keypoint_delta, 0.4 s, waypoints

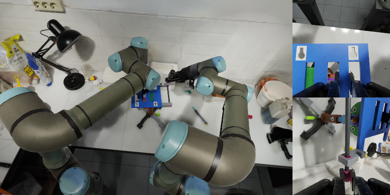R 141 773 645, -66 70 28, -74 -67 -7, 13. L -18 787 537, 1 97 -25, -100 0 -3, 19. Camera 1053, 1 83 56, 100 -2 0

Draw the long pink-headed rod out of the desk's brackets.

R500499508490494495510510497 L500500502519500499482500498
